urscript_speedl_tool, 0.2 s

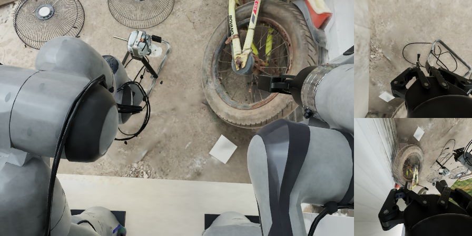R 232 561 239, 0 88 47, -100 -2 4, 88. L -185 1003 335, -1 100 3, -23 -3 97, 26. Camera 1141, 0 96 27, 100 0 0

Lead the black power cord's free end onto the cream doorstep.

speedl(in_tool([0.000, 0.000, 0.000, 0.00, 0.00, 0.00]), a=5) # right
rq_move(0) # right
speedl(in_tool([-0.002, -0.003, 0.199, 0.06, -0.02, 0.00]), a=5) # left
rq_move(178) # left
